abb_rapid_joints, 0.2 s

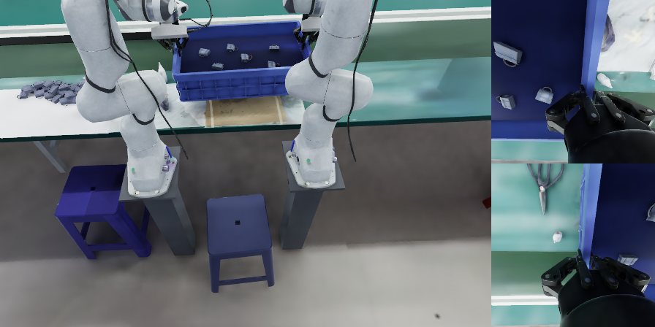R joints -21 -2 16 -142 4 147 -11, 494 -351 160, 11 1 -99, -1 100 1, 18. L joints 23 -4 -34 -143 -3 146 -11, 480 219 162, 10 -2 -100, -3 100 -2, 18. Camera -710 -24 934, 59 -2 -80, -6 -100 -1
T_ROB_R: MoveAbsJ [-21.4,-1.9,15.8,-142.3,3.6,146.7,-10.5], vmax, fine, tool0;
T_ROB_R: g_MoveTo 18.2;
T_ROB_L: MoveAbsJ [23.2,-3.9,-33.9,-143.2,-3.1,145.5,-11.0], vmax, fine, tool0;
T_ROB_L: g_MoveTo 18.3;

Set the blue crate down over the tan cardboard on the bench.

T_ROB_R: MoveAbsJ [-20.1,-15.6,15.2,-155.2,10.6,149.5,-15.4], vmax, fine, tool0;
T_ROB_R: g_MoveTo 0.0;
T_ROB_L: MoveAbsJ [18.8,-16.9,-32.5,-153.8,-12.3,146.8,-4.9], vmax, fine, tool0;
T_ROB_L: g_MoveTo 0.1;
